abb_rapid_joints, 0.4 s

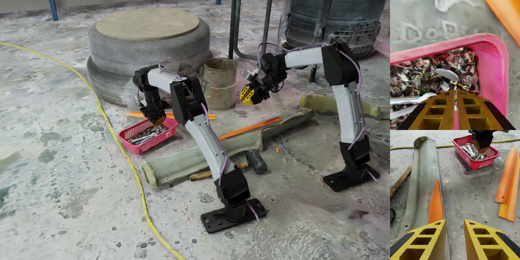R joints 10 118 93 -48 -59 -69, 404 -14 150, 0 87 -49, 100 -1 -2, 20. L joints 13 146 138 -75 10 -4, 512 318 56, 16 -14 -98, 26 -95 18, 2. Camera -586 593 788, 77 -31 -56, -37 -93 0
T_ROB_R: MoveAbsJ [9.8,117.6,92.8,-48.4,-59.1,-69.4], vmax, fine, tool0;
T_ROB_R: g_MoveTo 19.6;
T_ROB_L: MoveAbsJ [13.1,145.7,137.8,-74.7,10.3,-3.7], vmax, fine, tool0;
T_ROB_L: g_MoveTo 2.5;

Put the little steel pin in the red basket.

T_ROB_R: g_MoveTo 19.9;
T_ROB_L: MoveAbsJ [13.0,145.7,138.2,-74.9,10.3,-3.8], vmax, fine, tool0;
T_ROB_L: g_MoveTo 13.5;
